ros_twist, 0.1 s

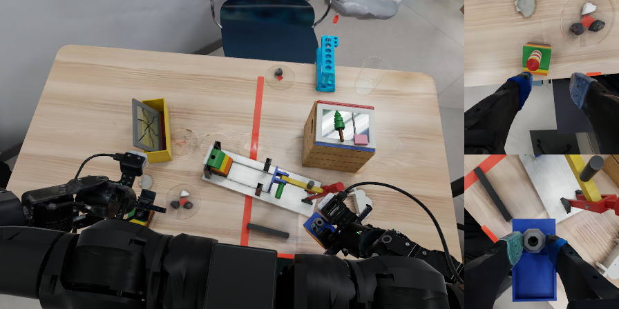R 161 -152 116, 36 44 -82, 77 -64 -1, 22. L 150 254 149, 22 1 -98, -12 -99 -4, 38. Camera -6 22 863, 38 5 -92, 13 -99 0

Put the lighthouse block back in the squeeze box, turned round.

right_twist: {linear: {x: 0.000, y: 0.000, z: 0.000}, angular: {x: 0.00, y: 0.00, z: 0.00}}
right_gripper: {position: 0.000}
left_twist: {linear: {x: 0.000, y: 0.031, z: -0.008}, angular: {x: -0.05, y: -0.06, z: 0.19}}
left_gripper: {position: 0.038}
